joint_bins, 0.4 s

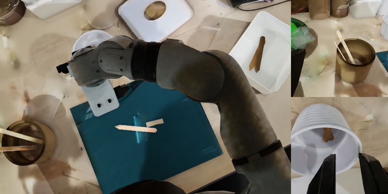R joints -109 -20 94 34 -14 -26 54, 339 43 100, 27 14 -95, 2 99 15, 21. L joints 11 18 79 -40 -23 50 -82, 156 293 182, 92 -31 -25, -31 -95 3, 82. Camera 139 -50 856, 13 2 -99, -41 -91 -7

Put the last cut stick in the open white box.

93 145 189 54 72 100 51 68 128 128 128 128 128 128 128 255
